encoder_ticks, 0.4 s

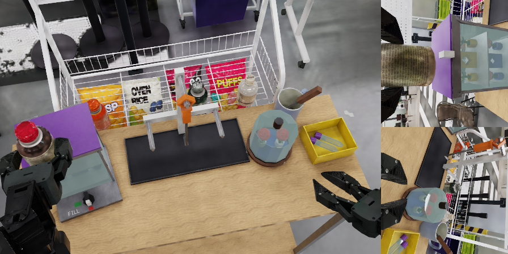R joints 28 -37 -39 -149 -56 65 11, 412 -274 260, 79 38 -49, 43 -90 0, 26. L joints -64 82 -52 -130 -60 -27 -63, 534 323 404, 87 13 -48, -14 99 0, 66. Camera 152 77 1088, 47 -8 -88, -17 -99 0
2365,1625,1606,348,1413,2791,2168,26,1319,2976,1451,568,1370,1745,1326,66

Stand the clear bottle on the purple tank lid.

2365,1625,1606,348,1413,2791,2168,26,1292,2866,1439,695,1321,1694,1333,55
